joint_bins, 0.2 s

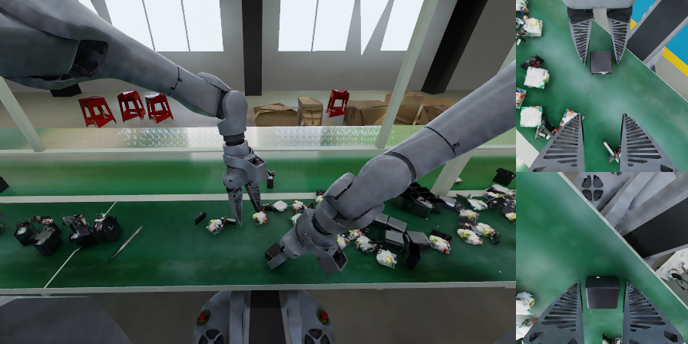R joints 30 -39 -148 -134 -65 9 32, 148 -45 22, 31 31 -90, -71 70 0, 74. L joints -27 19 135 -79 -38 -8 -61, 246 52 96, -13 -12 -98, -69 72 0, 68. Base. Camera -236 22 570, 84 0 -55, 0 -100 0

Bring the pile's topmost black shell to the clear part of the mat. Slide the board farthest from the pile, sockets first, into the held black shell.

136 123 125 121 128 131 128 160 128 128 128 128 128 128 128 145 128 128 128
